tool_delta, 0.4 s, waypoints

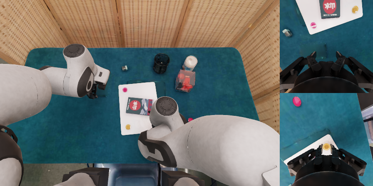R 86 809 152, 0 100 1, -43 1 -90, 27. L -216 755 323, 0 100 0, -22 -1 -98, 74. Camera 860, 0 93 37, 100 0 0

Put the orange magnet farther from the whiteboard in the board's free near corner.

R493497525498501503473 L500500500500500500501
